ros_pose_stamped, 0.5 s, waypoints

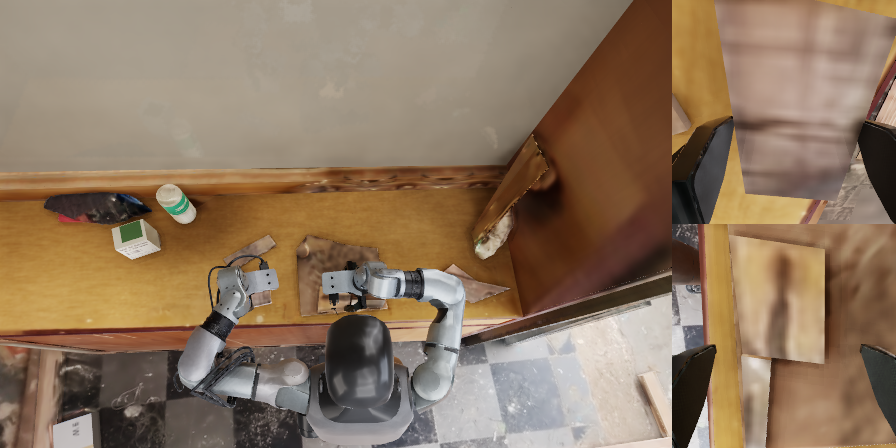R 226 24 885, -2 32 -95, 100 6 -1, 81. L 217 277 876, 1 -1 -100, -96 -26 -1, 67. Camera 21 58 1888, 36 -1 -93, 1 -100 1
right_pose: {position: {x: 0.2263, y: 0.0236, z: 0.8850}, orientation: {x: -0.678, y: -0.716, z: -0.110, w: 0.122}}
right_gripper: {position: 0.0811}
left_pose: {position: {x: 0.2168, y: 0.2766, z: 0.8761}, orientation: {x: 0.794, y: -0.607, z: 0.005, w: 0.000}}
left_gripper: {position: 0.0673}

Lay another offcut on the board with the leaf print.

right_pose: {position: {x: 0.2346, y: -0.1040, z: 0.8939}, orientation: {x: -0.773, y: -0.626, z: -0.073, w: 0.068}}
right_gripper: {position: 0.0818}
left_pose: {position: {x: 0.2559, y: 0.1918, z: 0.8810}, orientation: {x: 0.567, y: -0.824, z: 0.002, w: 0.002}}
left_gripper: {position: 0.0573}
